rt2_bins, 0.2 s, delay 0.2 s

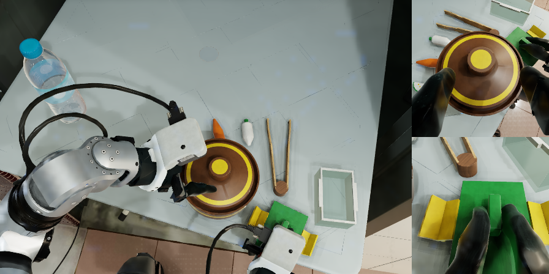R 233 -152 22, 82 -32 -47, -36 -93 1, 10. L 286 -3 164, 30 -67 -68, -92 -40 -1, 59. Camera 88 -32 681, 43 5 -90, 11 -99 0

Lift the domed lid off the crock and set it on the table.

0 128 128 128 128 128 128 161 128 128 128 128 128 128 45
